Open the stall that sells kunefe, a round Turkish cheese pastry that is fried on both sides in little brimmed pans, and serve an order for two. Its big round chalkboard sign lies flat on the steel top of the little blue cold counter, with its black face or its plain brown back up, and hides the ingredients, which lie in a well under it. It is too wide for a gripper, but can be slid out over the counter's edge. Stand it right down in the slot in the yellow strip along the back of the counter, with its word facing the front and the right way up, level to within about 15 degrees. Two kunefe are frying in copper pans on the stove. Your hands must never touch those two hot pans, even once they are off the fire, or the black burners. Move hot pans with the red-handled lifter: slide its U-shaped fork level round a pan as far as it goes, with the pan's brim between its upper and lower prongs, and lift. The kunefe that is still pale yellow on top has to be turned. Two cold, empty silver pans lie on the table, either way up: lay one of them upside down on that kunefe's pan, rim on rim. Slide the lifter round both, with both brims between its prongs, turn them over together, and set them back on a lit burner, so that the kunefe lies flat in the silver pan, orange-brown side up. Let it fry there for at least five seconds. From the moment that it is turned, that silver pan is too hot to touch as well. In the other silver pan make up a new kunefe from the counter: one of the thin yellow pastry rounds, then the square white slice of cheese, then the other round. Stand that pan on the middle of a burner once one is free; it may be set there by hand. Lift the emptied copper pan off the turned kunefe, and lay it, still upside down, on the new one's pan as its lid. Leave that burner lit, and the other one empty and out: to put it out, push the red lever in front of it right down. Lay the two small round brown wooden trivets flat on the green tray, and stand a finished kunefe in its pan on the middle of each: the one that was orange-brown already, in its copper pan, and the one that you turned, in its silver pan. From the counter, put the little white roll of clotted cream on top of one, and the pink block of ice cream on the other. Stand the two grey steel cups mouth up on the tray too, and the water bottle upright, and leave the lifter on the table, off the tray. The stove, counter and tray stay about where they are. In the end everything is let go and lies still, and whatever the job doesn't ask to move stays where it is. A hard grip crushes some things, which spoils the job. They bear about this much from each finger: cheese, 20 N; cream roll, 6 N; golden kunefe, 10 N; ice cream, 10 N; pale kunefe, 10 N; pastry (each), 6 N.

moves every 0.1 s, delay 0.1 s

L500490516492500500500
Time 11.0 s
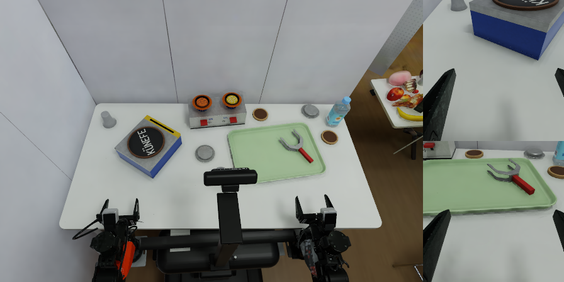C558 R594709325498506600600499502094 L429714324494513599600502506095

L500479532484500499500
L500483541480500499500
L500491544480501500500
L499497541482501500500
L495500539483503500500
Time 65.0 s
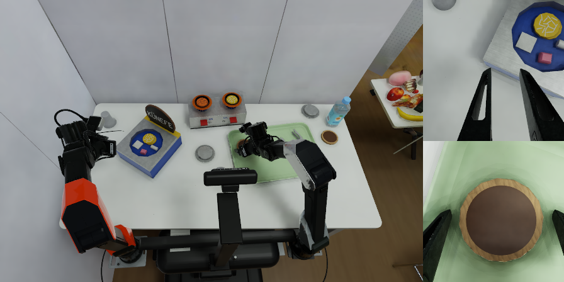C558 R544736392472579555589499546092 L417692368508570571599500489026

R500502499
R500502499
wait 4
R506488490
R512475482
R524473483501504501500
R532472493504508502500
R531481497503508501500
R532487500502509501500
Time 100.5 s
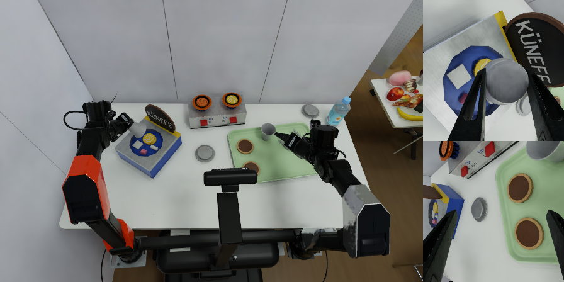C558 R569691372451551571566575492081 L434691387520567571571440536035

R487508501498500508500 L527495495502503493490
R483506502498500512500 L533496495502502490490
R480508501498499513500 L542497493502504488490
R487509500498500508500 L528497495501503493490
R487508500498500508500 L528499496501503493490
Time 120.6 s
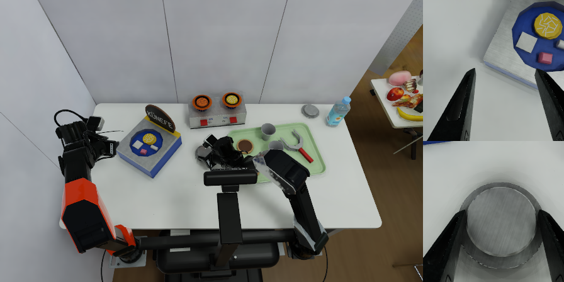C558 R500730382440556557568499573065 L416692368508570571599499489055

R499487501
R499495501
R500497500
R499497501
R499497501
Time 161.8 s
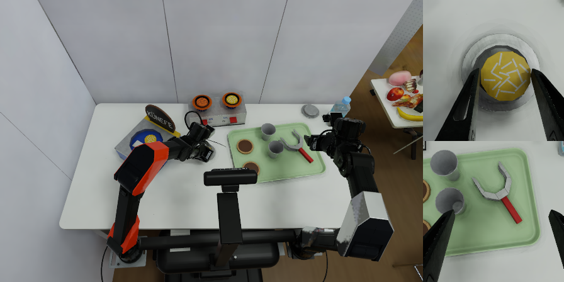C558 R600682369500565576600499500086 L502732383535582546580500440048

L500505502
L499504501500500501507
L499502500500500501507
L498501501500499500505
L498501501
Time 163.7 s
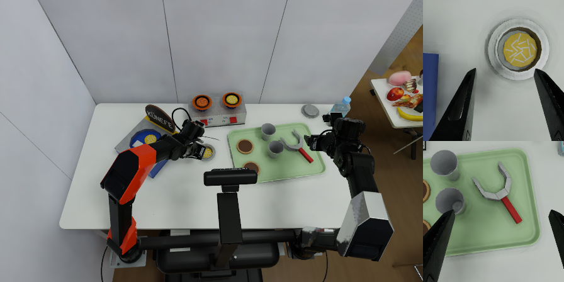C558 R600682369500565576600499500086 L490720381522582553592500462054

L472489501500480500495
L472490501500480500495
L472490501500481500495
L472490501501481500495
L472491501501480500495
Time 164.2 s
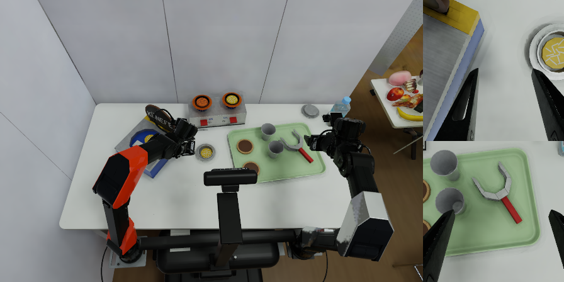C558 R600682369500565576600499500086 L476716381502582557600500496047

L473492501500481500495
L473492502500481501495
L472493502500480501500
L473494502500480500500
L472496502500481500500
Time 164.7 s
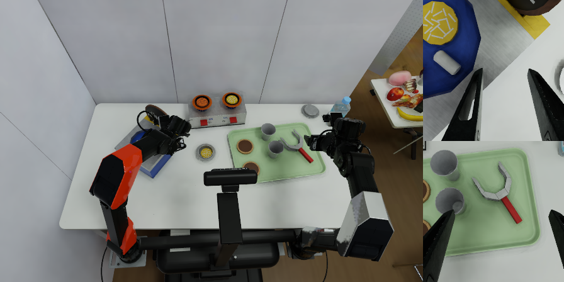C558 R600682369500565576600499500086 L463713381483582555595500531041

L472497502500481501500
L472498501500480501500
L473499502499480501500
L473500502499481501500
L473501502499481501500
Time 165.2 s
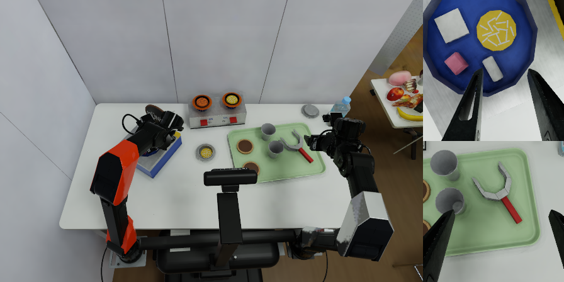C558 R600682369500565576600499500086 L449711381465582546579499561041

L472501501499480501500
L472503502499481501500
L474505503499483501500
L484505502499490501500
L489508504499495501500
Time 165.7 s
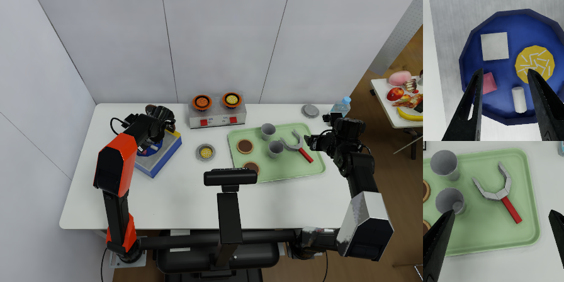C558 R600682369500565576600499500086 L437712381453582533558500581041

L490510504500496500500
L489511504500496500500
L492509503
L495508503
L495507502
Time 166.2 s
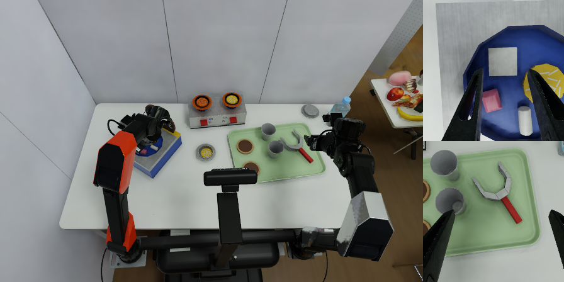C558 R600682369500565576600499500086 L433716382451581531554500584041

L496508502
L496507502
L497507502
L497506502
L498505501
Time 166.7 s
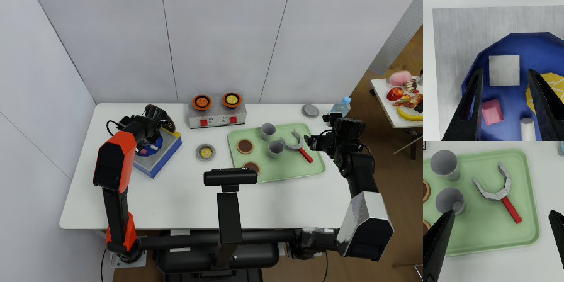C558 R600682369500565576600499500086 L431718383451581531554500584041

L499503501
hold
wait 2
L500503500
L500505500499499500500
L500506500
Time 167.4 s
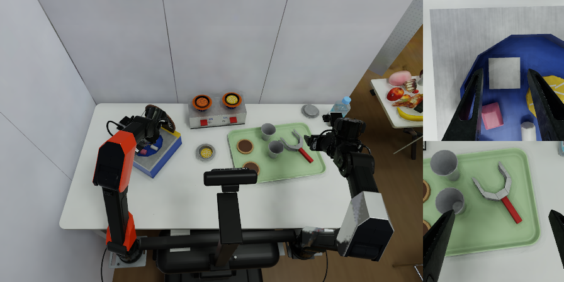C558 R600682369500565576600499500086 L431719383451581531554501584041

L500507500
L500506500
L500505500
L500503500500500500495
L500502500500500500495
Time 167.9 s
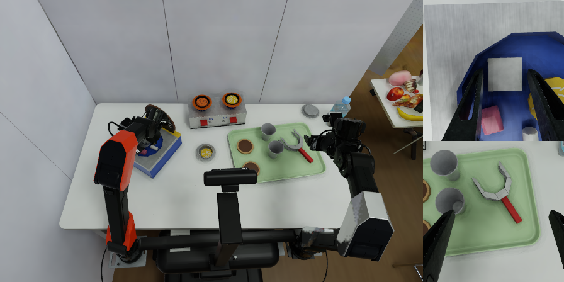C558 R600682369500565576600499500086 L431721384451581531554501584039

L500502499500500500494
L500501499499500500494
L500501498499500501494
L500501499500500500494
hold
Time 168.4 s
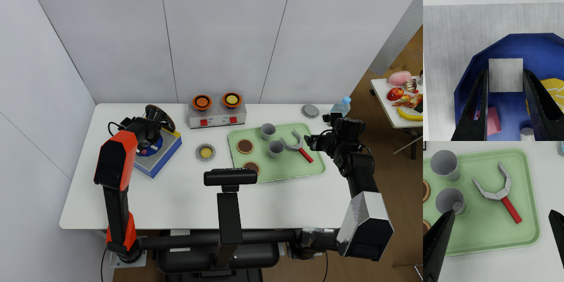C558 R600682369500565576600499500086 L431721384451581531554500584032

hold
hold
L500486500499500500507
L500471500
L501474503
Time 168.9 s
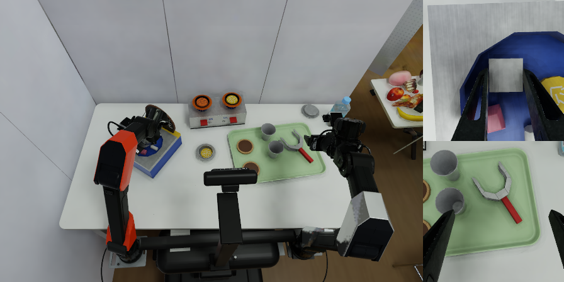C558 R600682369500565576600499500086 L431718383450582528554504584032

L501487504
L500496501
L500497501
L500497501
L500497501
L500498501
hold
L512495500501508500500
L523491499501516500500
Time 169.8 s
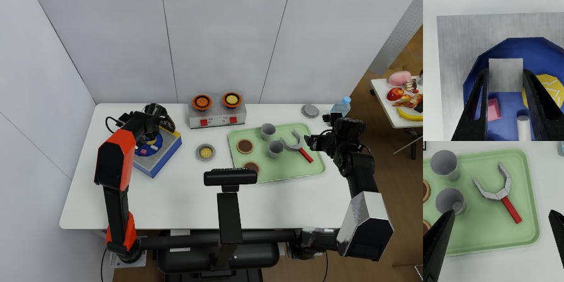C558 R600682369500565576600499500086 L432715384451582531556503583032

L531488498501520500500
L532488498501520500500
L531491499501520499500
L531493499501520499500
L531494498502520499500
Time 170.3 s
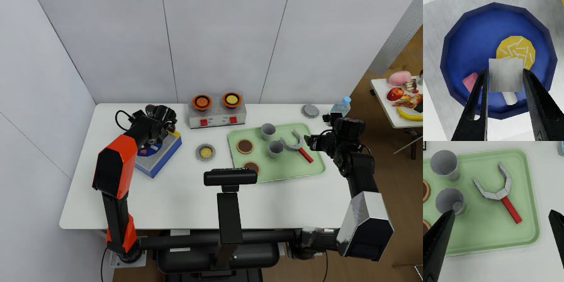C558 R600682369500565576600499500086 L446711384464582545581503559032

L532494498501520499500
L531496497501520500500
L531497498501520500500
L531499498501520499500
L531500498501520499500
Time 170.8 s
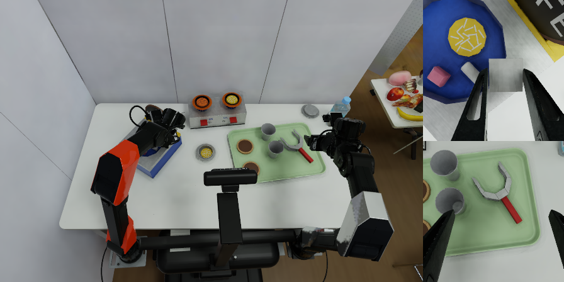C558 R600682369500565576600499500086 L461710384483582554596502527032

L530502497501519500500
L531504497500519500500
L531505498500520499500
L531507498500520499500
L530510498500520500500
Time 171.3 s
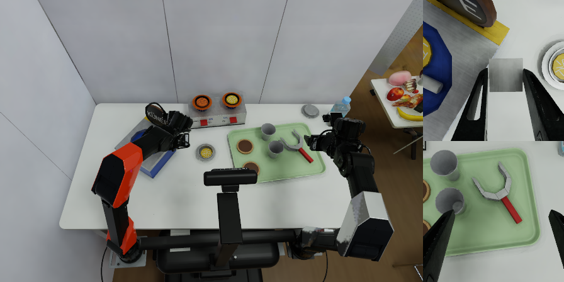C558 R600682369500565576600499500086 L475711384503582557600501493032

L531512498500520501500
L531513498500519500500
L531515497500519500500
L530516497500520501500
L528517497499518501500
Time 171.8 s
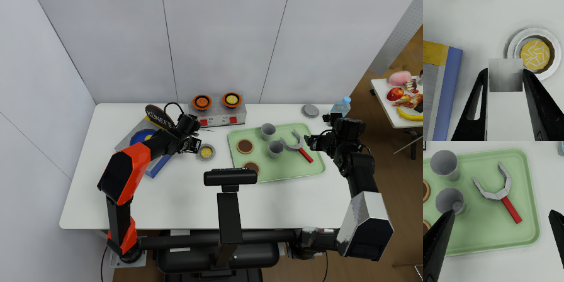C558 R600682369500565576600499500086 L490716383522582553591502460032

L520513498499512500500
L516512499500509500500
L514511499500508500500
L514511498500508500500
L511511498500507501500
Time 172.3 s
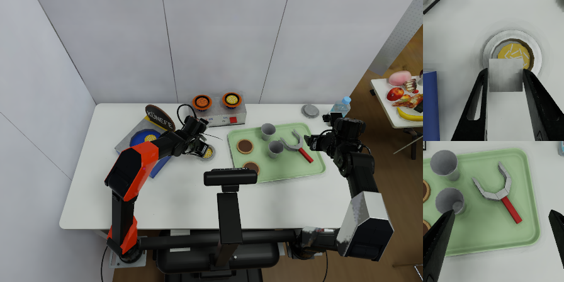C558 R600682369500565576600499500086 L498721383531582549583501445032

L508510498500505501500
L506509499499503500500
L505509499
L504508499500502500500
L503508499
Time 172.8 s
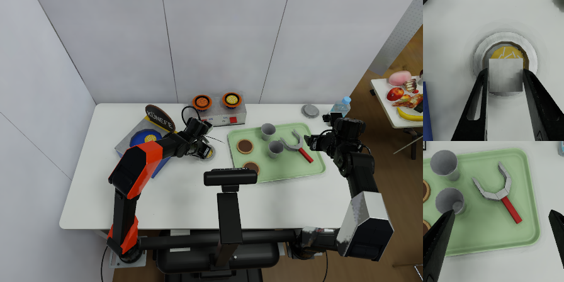C558 R600682369500565576600499500086 L500725383533582547581501441032

L502507499
L502505499
L502503499
L502502499
L502502499
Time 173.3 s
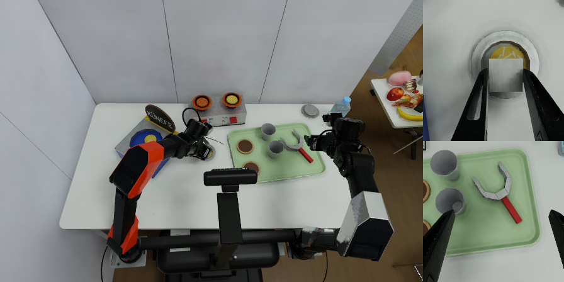C558 R600682369500565576600499500086 L500726383534582547580501441032

L501501499
hold
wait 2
L502508501
L502514501
L501517501
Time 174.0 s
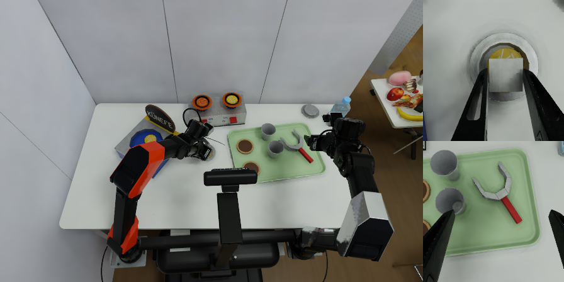C558 R600682369500565576600499500086 L501728383534581547580501440032

L501514500
L501510501
L501509501
L501509501
L500509501
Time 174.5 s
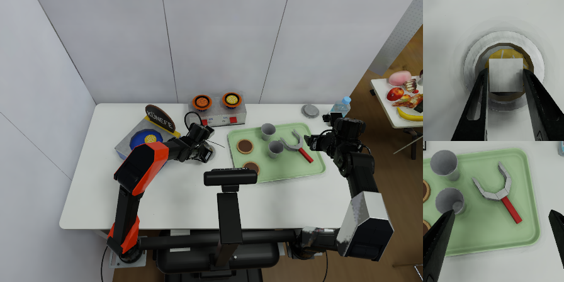C558 R600682369500565576600499500086 L502733384534582547580501440032

L500506501
L500505501
L500505501
L500504500500500500514
L499502500500500500507
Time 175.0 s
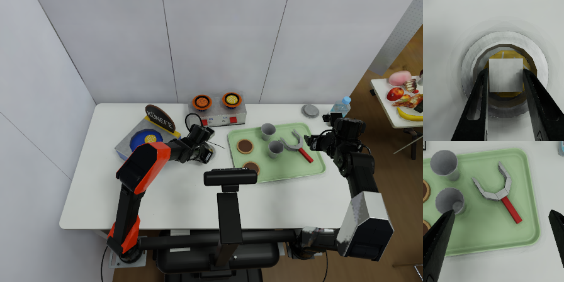C558 R600682369500565576600499500086 L502736384534582546580501440036

hold
hold
hold
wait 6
L497487496
L493475492
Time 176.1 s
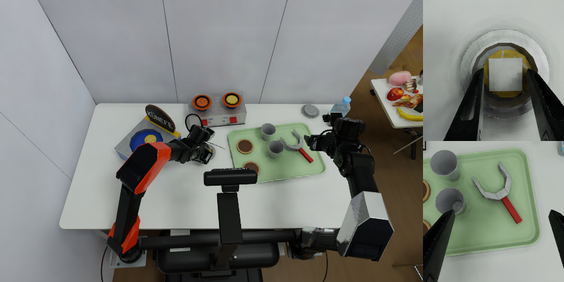C558 R600682369500565576600499500086 L501736383534582546580501440039

L482462491501496500500
L475454493502492499500
L463455499502486499518
L454458505502482499518
L454467506501483499511
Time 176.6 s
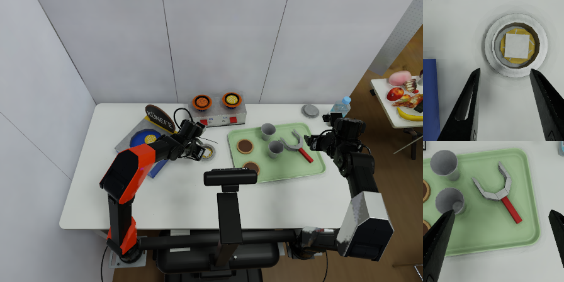C558 R600682369500565576600499500086 L488719380526582550588501452055

L460474505501485499500
L464480504501486500500
L463485504501485500500
L462488505501484500500
L465490504501486500500
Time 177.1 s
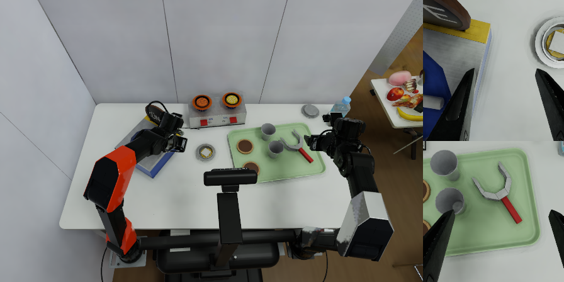C558 R600682369500565576600499500086 L470710383514581556597500475056

L464495503500486500500
L461498503500485500500
L464500503500486501500
L465504504500486501500
L467507504500487500500
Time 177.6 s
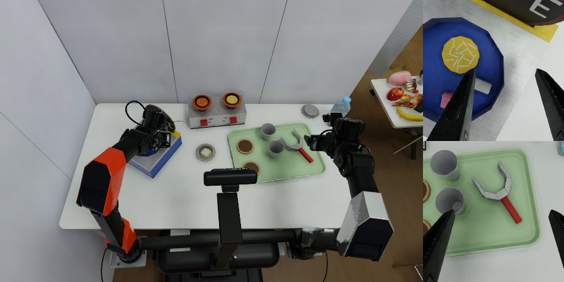C558 R600682369500565576600499500086 L454710384501582558600501497056

L469508504500488500500
L482504503500493500500
L489506505500495500500
L491509507500496500500
L490512506500496501500
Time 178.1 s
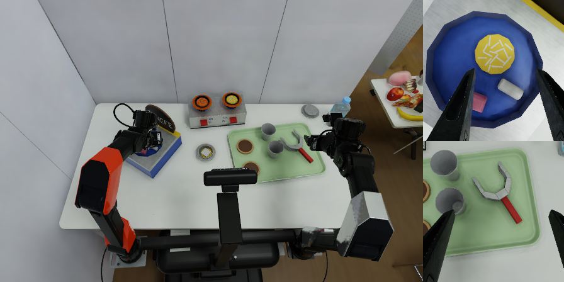C558 R600682369500565576600499500086 L446713386495581558600500509056

L492512505499497501500
L495508503
L496506504
L497506504
L497508505
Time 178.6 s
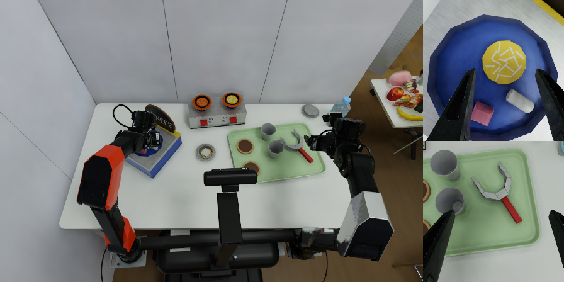C558 R600682369500565576600499500086 L444716388493582558599500511056

L498508504
L498507503
L498506503
L498504502
L498503501
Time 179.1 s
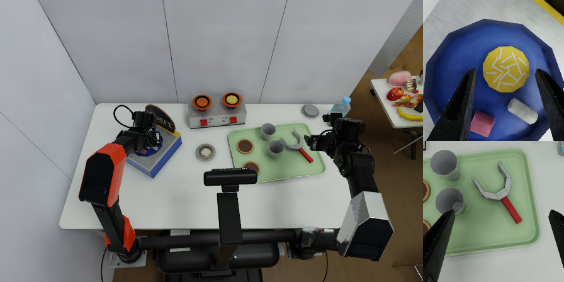C558 R600682369500565576600499500086 L443719389493582557599501512056

L498501501
L498501501
L498501500
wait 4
L500502501
L501503501
L501504501
L501505501
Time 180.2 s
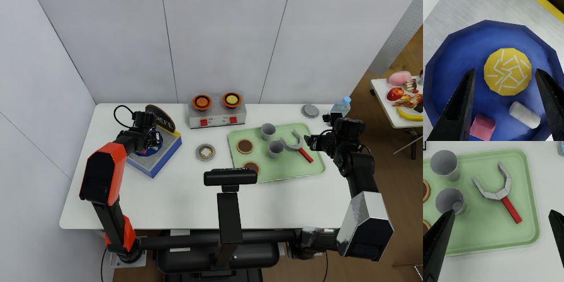C558 R600682369500565576600499500086 L443720390492582557599501512056

L502505501
L502505501
L502504500
L502504500
L502502500500500500495
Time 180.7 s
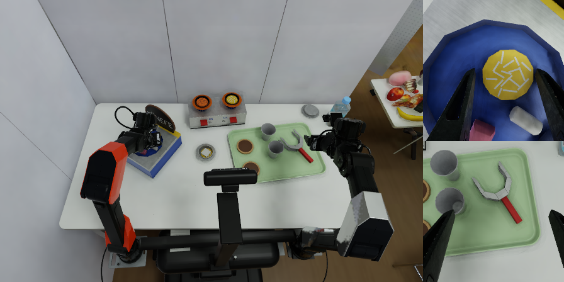C558 R600682369500565576600499500086 L443721390492582557599501512056

L501502500500500500495
L501502500500500500495
L501502499500500500495
L501502499499500500495
L501502498499500500495
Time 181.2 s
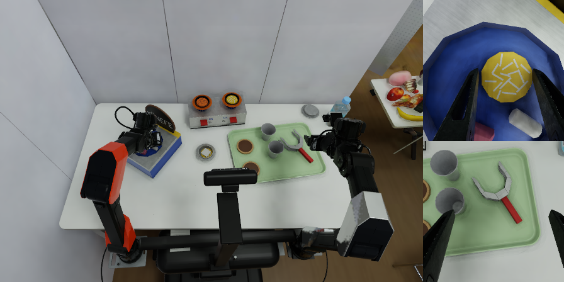C558 R600682369500565576600499500086 L443721391493581558599500512048

hold
hold
hold
L501485500
L501470500
L501473502
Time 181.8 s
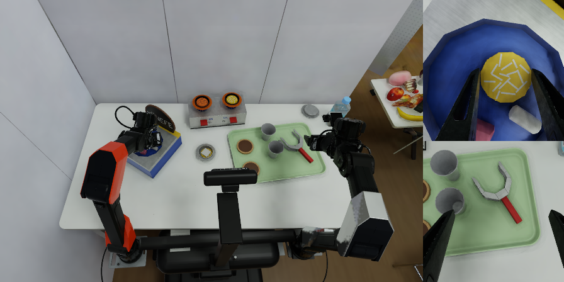C558 R600682369500565576600499500086 L443719390492583555599502512047

L501484502
L500495500
L500497500
L500497500
L500497500
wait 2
L514494497500505500500
L528488495500511500500
